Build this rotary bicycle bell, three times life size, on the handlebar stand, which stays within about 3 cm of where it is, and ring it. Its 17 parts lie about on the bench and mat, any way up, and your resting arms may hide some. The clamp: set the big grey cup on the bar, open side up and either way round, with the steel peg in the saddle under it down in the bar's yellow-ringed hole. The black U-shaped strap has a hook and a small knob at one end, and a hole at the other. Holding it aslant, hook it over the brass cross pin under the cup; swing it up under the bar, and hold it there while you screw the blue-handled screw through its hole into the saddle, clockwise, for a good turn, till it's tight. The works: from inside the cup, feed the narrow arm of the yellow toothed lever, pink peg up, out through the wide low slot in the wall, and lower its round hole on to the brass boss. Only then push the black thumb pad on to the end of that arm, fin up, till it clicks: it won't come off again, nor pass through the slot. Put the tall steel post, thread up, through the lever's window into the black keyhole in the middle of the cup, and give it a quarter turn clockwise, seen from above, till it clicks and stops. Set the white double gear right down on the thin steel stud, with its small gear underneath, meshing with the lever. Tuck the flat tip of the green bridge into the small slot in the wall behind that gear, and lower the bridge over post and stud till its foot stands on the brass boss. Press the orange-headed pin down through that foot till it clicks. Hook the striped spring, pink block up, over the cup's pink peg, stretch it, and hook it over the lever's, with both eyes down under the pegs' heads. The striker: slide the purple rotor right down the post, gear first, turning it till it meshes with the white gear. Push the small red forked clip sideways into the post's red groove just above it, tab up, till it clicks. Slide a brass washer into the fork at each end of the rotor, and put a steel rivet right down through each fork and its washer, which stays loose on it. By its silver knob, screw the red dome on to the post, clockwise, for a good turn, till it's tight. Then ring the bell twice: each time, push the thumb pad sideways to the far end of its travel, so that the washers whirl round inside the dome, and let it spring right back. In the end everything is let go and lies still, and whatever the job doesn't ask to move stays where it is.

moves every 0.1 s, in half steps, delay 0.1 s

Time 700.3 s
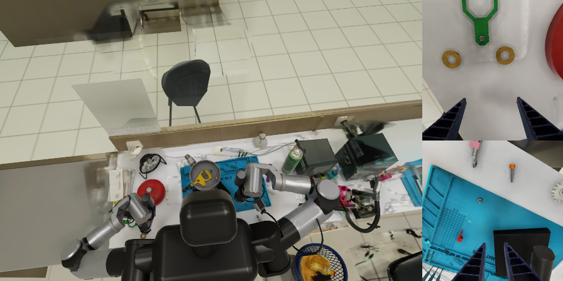C560 R532793335500600500420500440025e598722316 L421821310496600500519501598069e373749268

L573498496500504493500e511512544
L571498495498504492500e509504550
L568498496498506492500
L575500493498504492500
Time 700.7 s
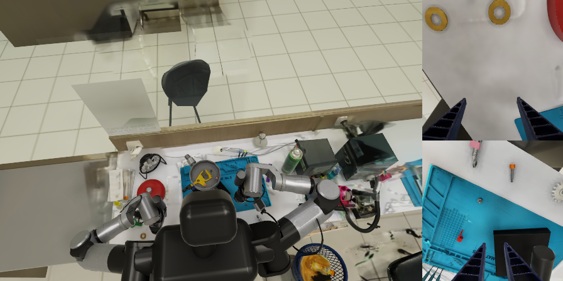C560 R532793335500600500420500440026e598722316 L434820309502600499521501598069e377753276

L572500494500504493500
L572498494498504492500e523506555
L571498495497504493500e521498561
L567500497499504494500
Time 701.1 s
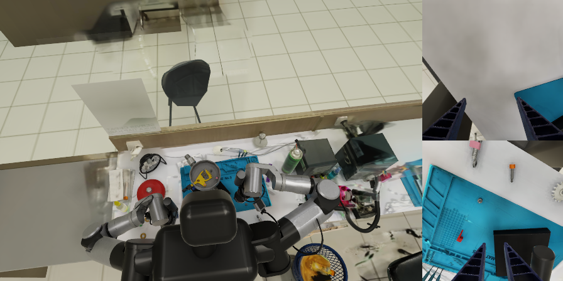C560 R532793335500600500420500440026e598722316 L451820308508600497523501597069e384758285

L571500495500504493500
L569500494500502493500e536508546
L568500496497502493500e534500553
L568500496497504493500
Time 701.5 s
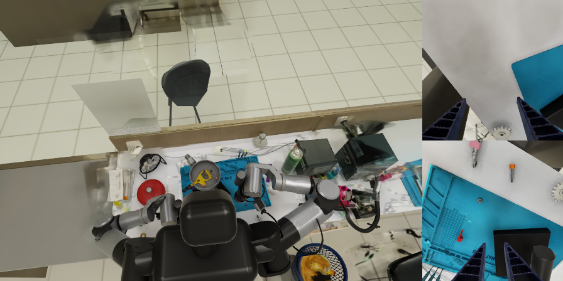C560 R532793335500600500420500440026e598722316 L464820307512599496524501597069e391761293

L571500495498504492500
L568502496500502493500e545506540
L568502496499502494500e546498543
L570500497499504494500
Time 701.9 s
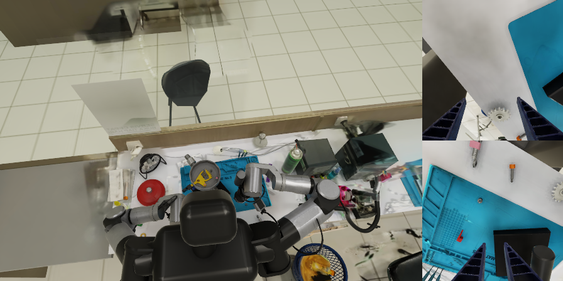C560 R532793335500600500420500440026e598722316 L481820305519598494526500596069e401763301

L566500496499502494500
L539500500
L532502500499502497500e519490522
L532502500499502497500e517486524
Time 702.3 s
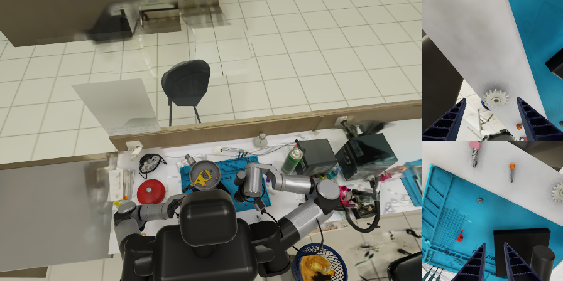C560 R532793335500600500420500440026e598722316 L490820305522597494527500596069e409764306

L533500498499502497500
L526500498
L522500500499500497500
L516500501
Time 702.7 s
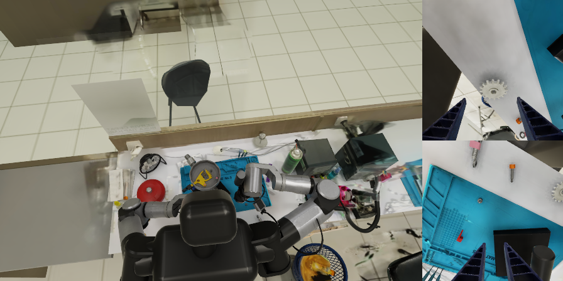C560 R532793335500600500420500440026e598722316 L495820304523597493528500596069e412763309

L514502500e507492512
L514502500501500498500e505490513
L512500501
L513500499
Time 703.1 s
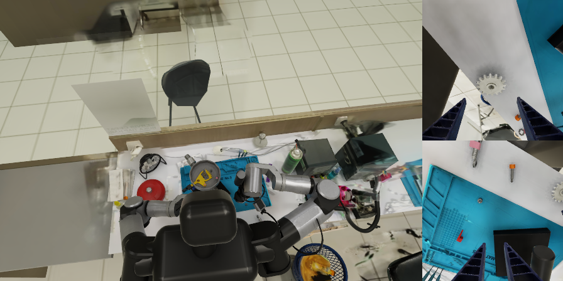C560 R532793335500600500420500440026e598722316 L498820304524597493528500596069e414762310

L510500500498500499500
hold
hold
hold
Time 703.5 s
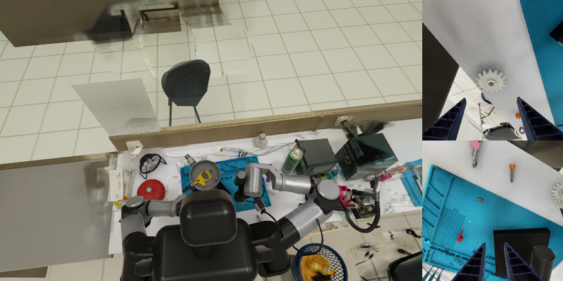C560 R532793335500600500420500440026e598722316 L499820304525597492528500596069e415763310

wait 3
L504518498500496500500
L508532496502494501500
L508534491
L507526493500496500500
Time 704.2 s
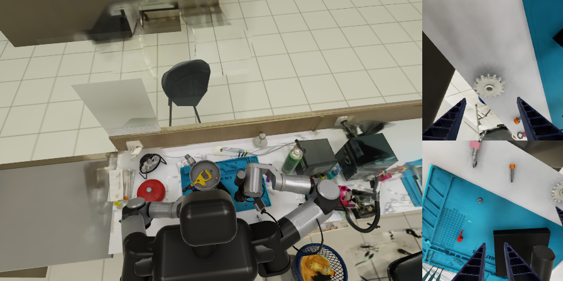C560 R532793335500600500420500440026e598722316 L500825304525597494526500597069e415765308

L505520496
L503516495
L505514496
L505514496
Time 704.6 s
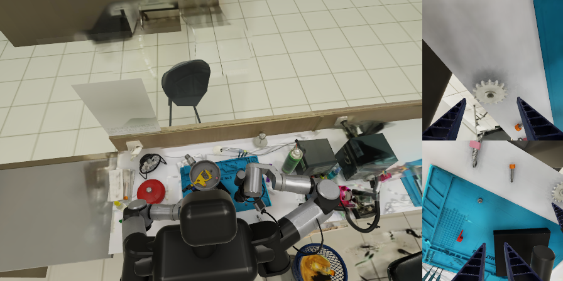C560 R532793335500600500420500440026e598722316 L501828303525597494524500597069e416766307

L505514496
L504514498
L502512497
L502508497
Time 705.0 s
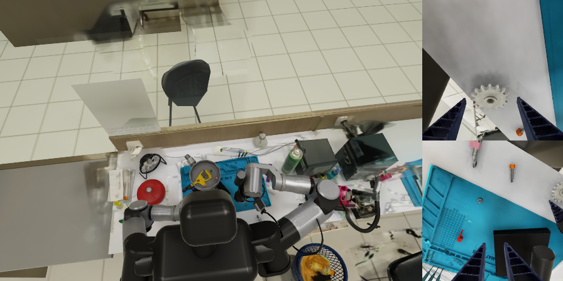C560 R532793335500600500420500440026e598722316 L501831303525597494524500597069e416767306

L501502498
hold
hold
L501500498500500500460
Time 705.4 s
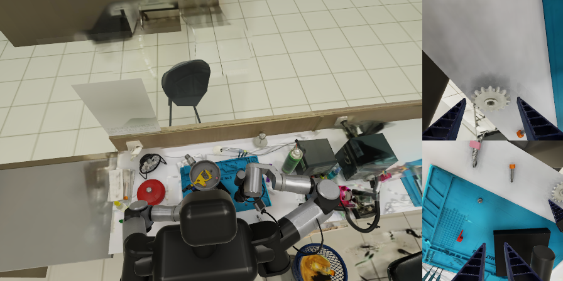C560 R532793335500600500420500440026e598722316 L501831303525597494524500597063e416767306

L501500498500500500460
L501500498500500500460
L501500498500500500460
L501500498500500500460
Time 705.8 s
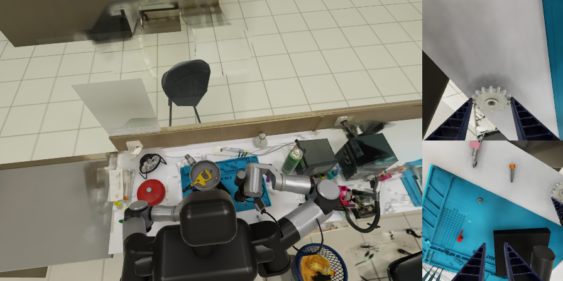C560 R532793335500600500420500440026e598722316 L501831303525597494524500597052e416767306

L500500500500500500460
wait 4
L501462503500498500490
L499426504
L502402528504488498490
